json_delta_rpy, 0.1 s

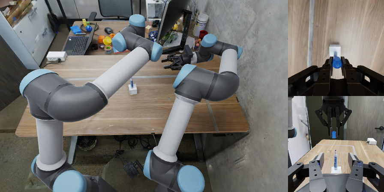R 662 -214 245, -14 99 -10, 99 14 -1, 48. L 630 -44 267, 0 0 -100, -99 -14 0, 16. Camera -96 -37 985, 57 -4 -82, -4 -100 2

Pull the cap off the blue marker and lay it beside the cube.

{"left": {"grip": 0.00}}
